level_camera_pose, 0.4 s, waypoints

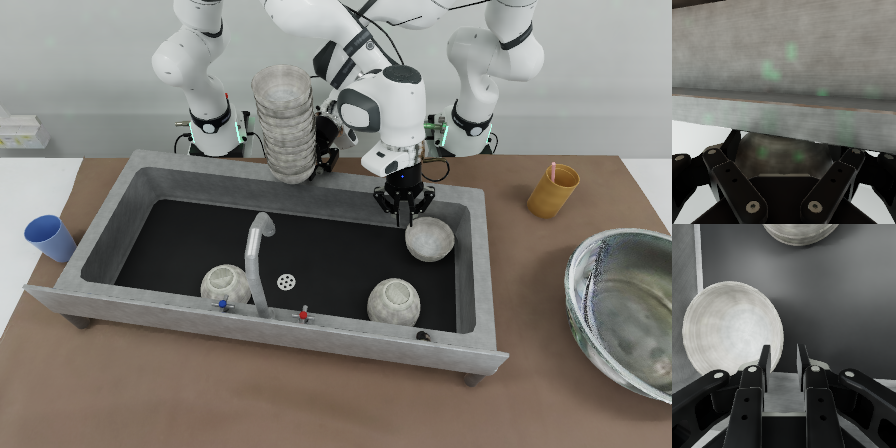R 171 792 580, 13 95 -27, -98 17 13, 26. L -90 759 697, -47 10 -88, 88 1 -47, 85. Camera 895, 1 81 58, 100 -2 0
R543698395513595473402517513026 L477690424453510412588501453085

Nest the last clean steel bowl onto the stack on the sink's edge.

R545706392513595472402517513026 L477690424453510412588501453082
